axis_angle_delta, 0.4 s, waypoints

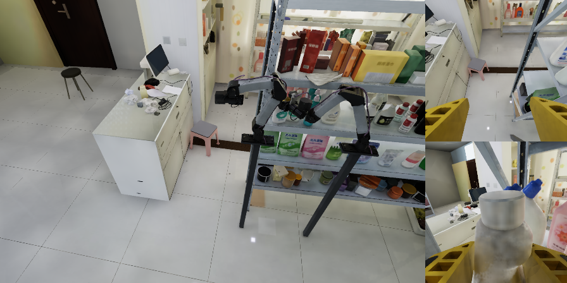R 223 175 182, 79 61 3, 61 -79 -6, 46. L 137 490 219, 86 0 -51, 0 -100 0, 69. Camera -1119 448 1031, 72 10 -69, 14 -99 0

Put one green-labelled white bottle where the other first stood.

right position: 0.0 0.1 0.5; rotation: 0.88 -0.04 0.48 1.0; gripper: 3.0
left position: 0.0 0.0 0.0; gripper: 7.0
